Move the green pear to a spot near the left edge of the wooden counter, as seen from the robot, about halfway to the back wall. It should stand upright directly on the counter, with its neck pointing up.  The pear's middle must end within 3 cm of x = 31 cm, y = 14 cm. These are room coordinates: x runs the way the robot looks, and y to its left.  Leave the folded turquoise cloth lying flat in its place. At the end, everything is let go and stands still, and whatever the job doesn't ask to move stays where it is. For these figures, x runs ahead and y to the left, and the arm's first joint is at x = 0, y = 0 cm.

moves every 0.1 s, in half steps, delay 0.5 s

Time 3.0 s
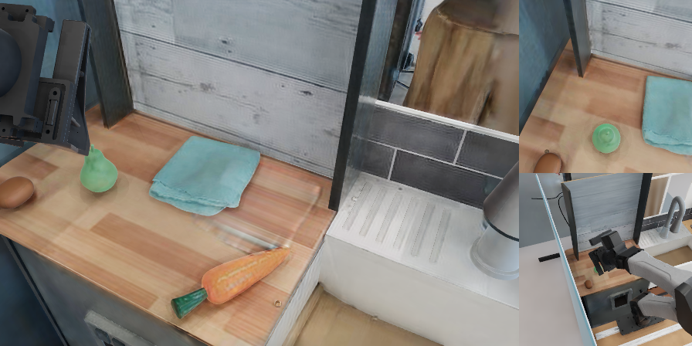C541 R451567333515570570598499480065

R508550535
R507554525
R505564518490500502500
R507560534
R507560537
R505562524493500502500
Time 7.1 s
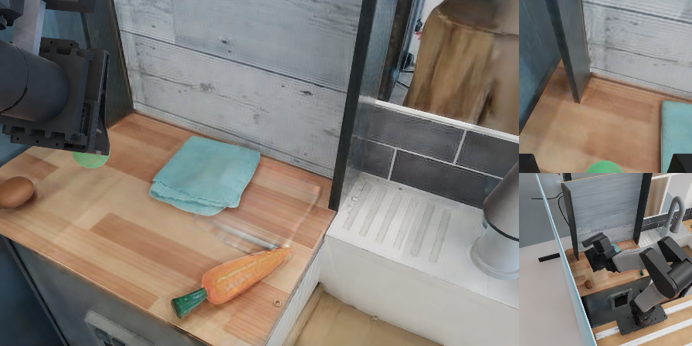C541 R452579348517564575598499479034

hold
R479498516496494502500
R464496527493492502500
R456500533490490502500
R472514512489496500500
R487536499486496501500
R495546493483496501500
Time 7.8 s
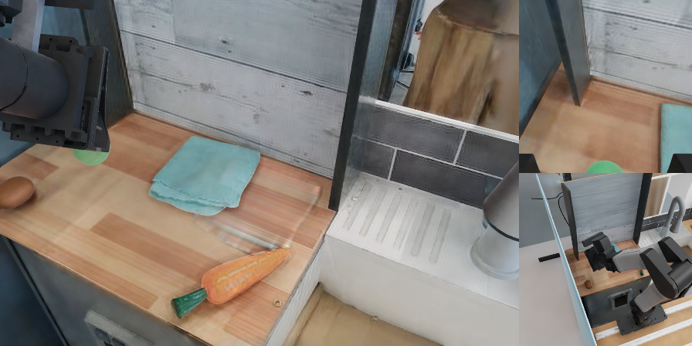C541 R452578349517563576598499479034

R495550493483492501500
R493542496487490502500
R491534497490490502500
R493528496492490500500
R496528496492490500500
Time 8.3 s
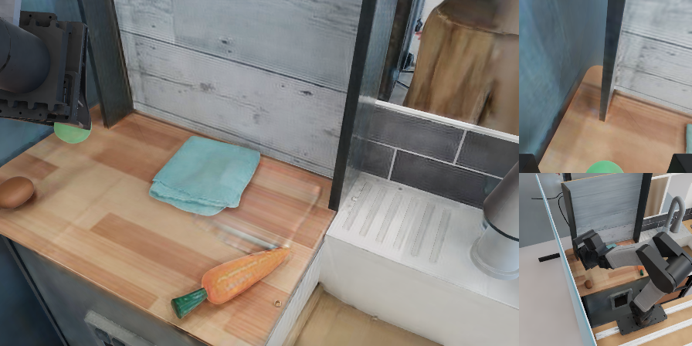C541 R446576355512564576599499485034

R496530496492490500500
R494534495492490500500
R495532493492490500500
R495526490492492500500
R495524490492492500500
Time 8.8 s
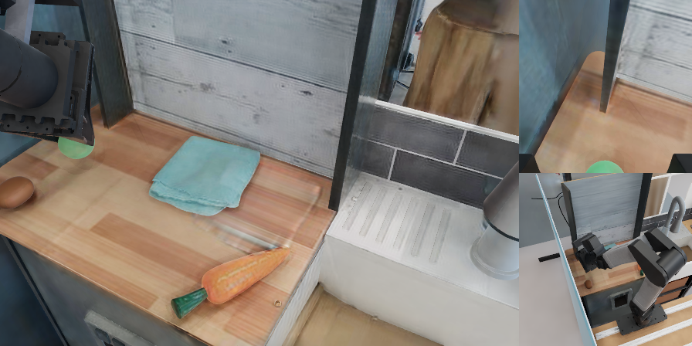C541 R445581355511568573599499486034

R495522490493492502500
R497522489493494502500
R495522490493494502500
R497520489493494502500
R498514490494496500500
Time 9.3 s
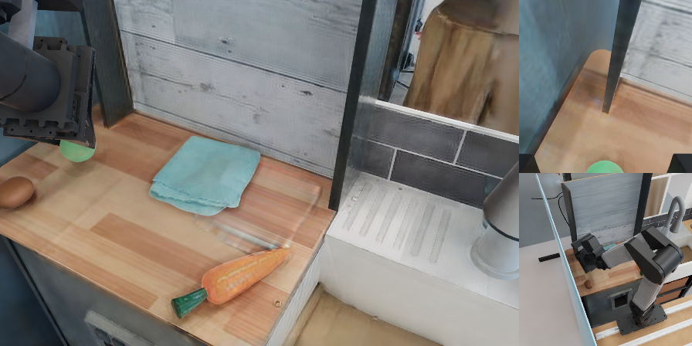C541 R445583355510568573599499488034

R501508493
R503506494
R503506494
R501504493
R500504494
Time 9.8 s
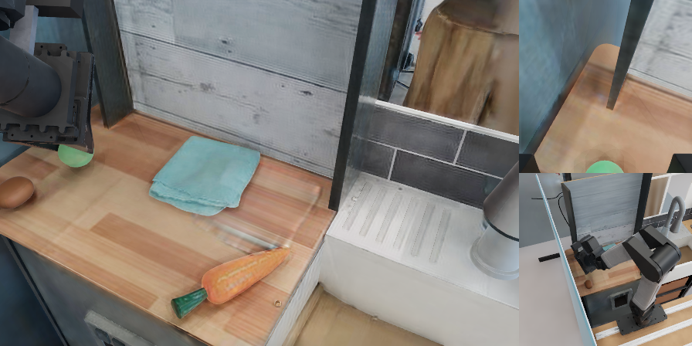C541 R444584355507569572600499491034

R501504496
R501504496
R501504496
R500502497
R500502497
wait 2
R500502497500502500532
R501502499500502500532
R500502497500500500521
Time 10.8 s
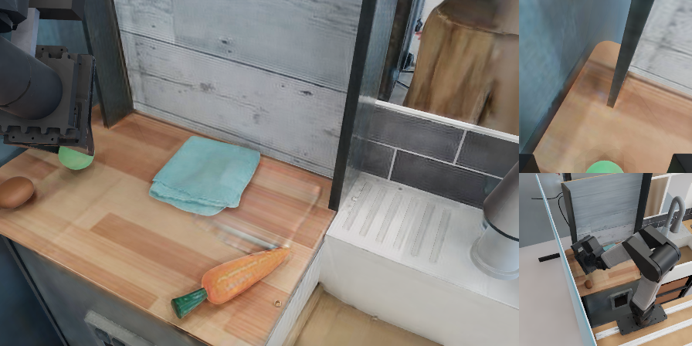C541 R444585355507570571600499492034

hold
hold
hold
R498480490
R498460479506500500500
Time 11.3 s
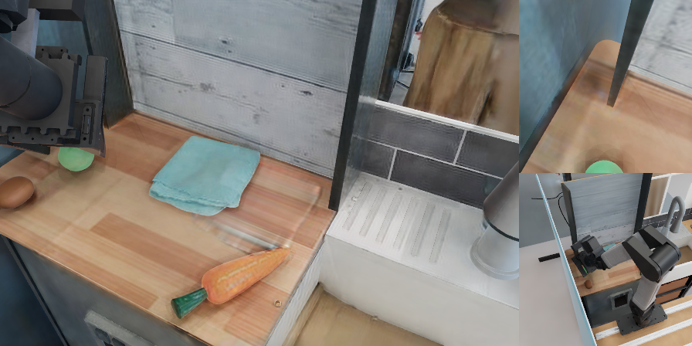C541 R444585354507570571600499492066

R496428461508500500500
R497404453514500499500
R497404456517500499500
R497418459517500499500
R499452475508500500500
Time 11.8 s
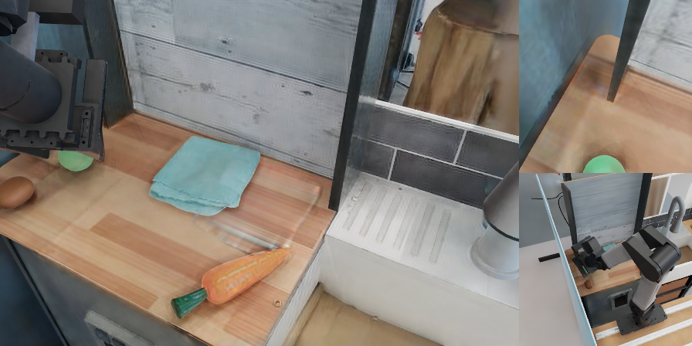C541 R444585352507572569600499492065

R500478489
R500494497
R500494500
R500494500
R500494500
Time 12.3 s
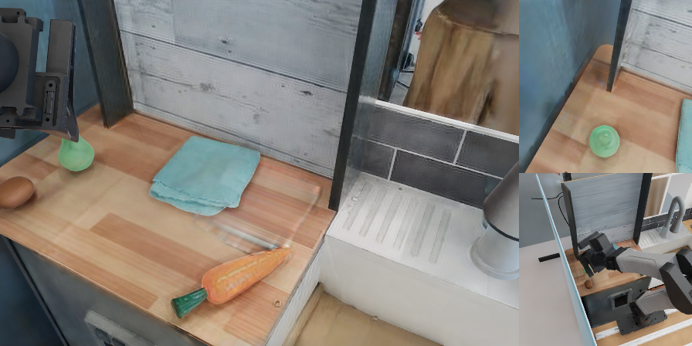C541 R444570342507567573600499492065

R500492500
R501492501
R500492503
R500494503
R500494503
R500494503
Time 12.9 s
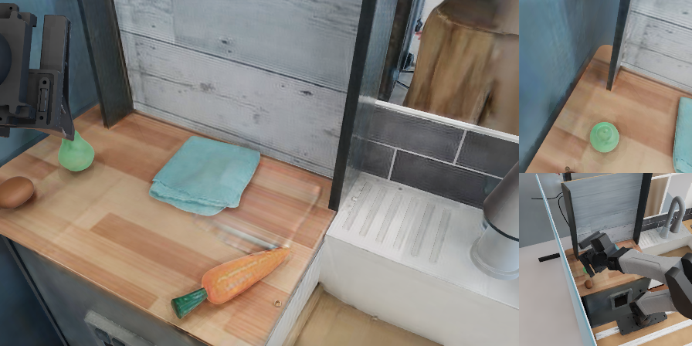C541 R444569341507568573600499492065

R500496503
R500496503
R500496503
R500496503
R500496503
R500496503
R500496503
R500496503
R500496503
R500496503
R500496503
hold
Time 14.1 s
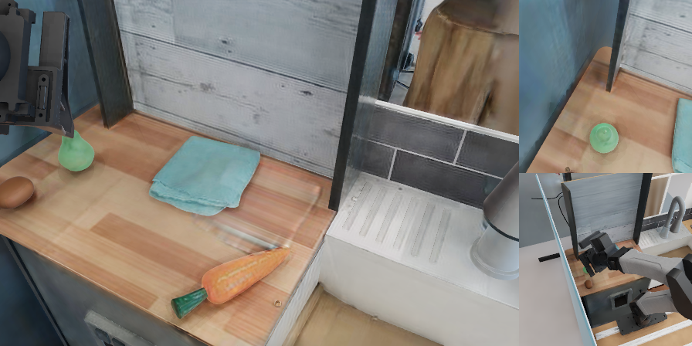C541 R444568341507567574600499492065

done
